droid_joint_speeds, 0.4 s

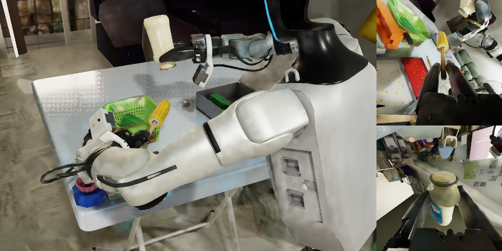R joints -84 -72 81 7 -80 13 -21, 406 -83 240, 68 73 -4, -72 68 14, 51. L joints -57 55 -49 29 -85 29 -55, 324 69 110, 22 -96 -19, -63 -29 72, 9. Camera -261 594 571, 58 -66 -48, -75 -66 0

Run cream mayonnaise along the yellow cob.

[0.05, 0.00, -0.26, 0.04, 1.64, -0.87, -0.03, 0.85, 0.60, 0.51, 0.27, -0.43, -0.68, 0.17, 0.18, 1.00]
